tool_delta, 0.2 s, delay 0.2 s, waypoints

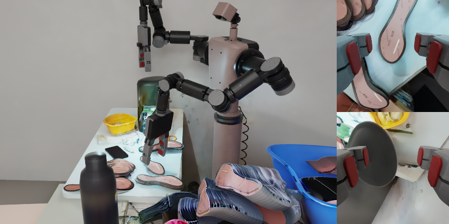R -150 498 2183, 0 100 0, -34 0 94, 106. L -73 818 1568, -14 97 19, 70 -4 71, 94. Camera 889, 0 34 94, 100 0 0

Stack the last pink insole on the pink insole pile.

R500500500500500500500 L498499503500500500499
